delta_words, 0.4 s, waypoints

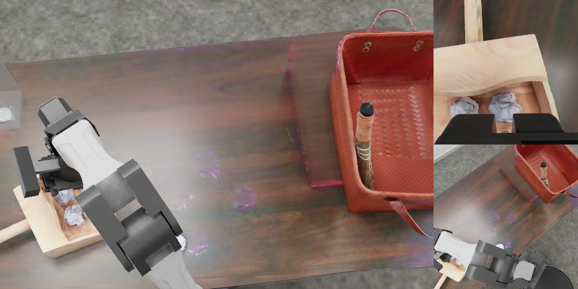R -281 1025 342, -41 89 -19, -39 1 92, 0. Camera 1050, 0 92 39, 100 0 0

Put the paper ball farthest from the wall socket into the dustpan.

R right 9 up 24 away 1 cw 1 open 40
